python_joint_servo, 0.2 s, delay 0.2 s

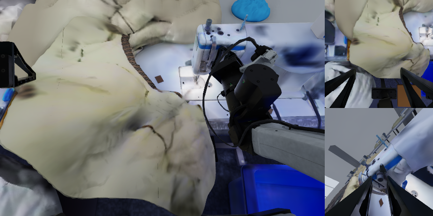R joints 9 87 31 54 9 46, 430 -191 203, 100 -1 -3, -3 -70 -72, 34. L joints 13 77 99 -84 5 10, 272 278 311, 48 1 -88, 2 -100 0, 98. Camera 62 -7 546, 50 -1 -87, -2 -100 0
right.servo_j([0.151, 1.511, 0.533, 0.942, 0.161, 0.806])
right.gripper.move(0.034)
left.servo_j([0.232, 1.338, 1.732, -1.475, 0.094, 0.183])
left.gripper.move(0.098)

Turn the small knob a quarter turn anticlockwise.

right.servo_j([0.149, 1.511, 0.535, 0.939, 0.157, 0.807])
right.gripper.move(0.006)
